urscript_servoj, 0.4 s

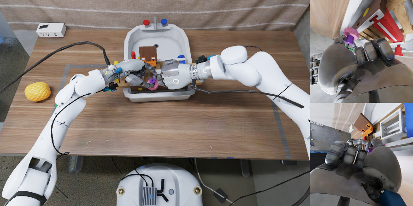R joints 7 -48 -66 -91 -116 36 -42, 627 -30 192, 81 29 -51, 32 -95 -4, 14, tips -45 -150 231, -44 -170 231, -20 -142 134, 1 -143 131, 21 -149 123. L joints 21 30 33 -69 13 -25 -33, 612 19 150, -18 -58 -79, 95 -31 1, 19, tips -63 151 218, -63 180 219, -32 149 122, -11 150 120, 9 156 112. Camera 158 9 845, 46 1 -89, -1 -100 -1
servoj([0.1242, -0.8389, -1.1476, -1.5829, -2.0212, 0.6203, -0.7362]) # right
rq_move(218) # right
set_thumb([-0.045, -0.150, 0.231]) # right
set_index([-0.044, -0.170, 0.231]) # right
set_middle([-0.020, -0.142, 0.134]) # right
set_ring([0.001, -0.143, 0.131]) # right
set_little([0.021, -0.149, 0.123]) # right
servoj([0.3624, 0.5284, 0.5816, -1.1970, 0.2199, -0.4409, -0.5677]) # left
rq_move(203) # left
set_thumb([-0.063, 0.151, 0.218]) # left
set_index([-0.063, 0.180, 0.219]) # left
set_middle([-0.032, 0.149, 0.122]) # left
set_ring([-0.011, 0.150, 0.120]) # left
set_little([0.009, 0.156, 0.112]) # left

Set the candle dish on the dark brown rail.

servoj([0.1160, -0.8377, -1.1511, -1.5768, -2.0274, 0.6082, -0.7394]) # right
rq_move(255) # right
rq_move(255) # left
set_ring([-0.011, 0.151, 0.120]) # left
